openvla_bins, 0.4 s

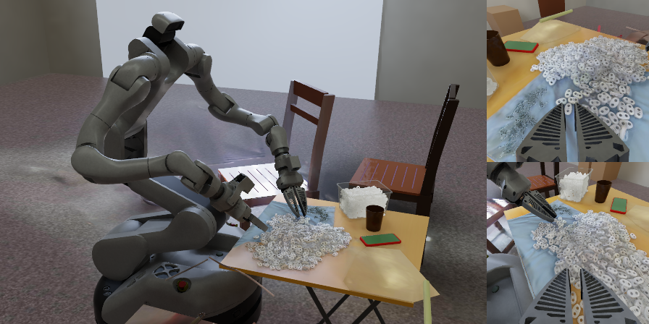R 62 217 1706, 59 53 61, 56 28 -78, 20. L 215 191 1907, 25 87 -42, -94 11 -33, 19. Base. Camera 854, 0 -94 -34

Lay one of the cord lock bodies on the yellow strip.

128 128 128 128 128 128 43 129 129 125 127 128 128 42 128 128 128
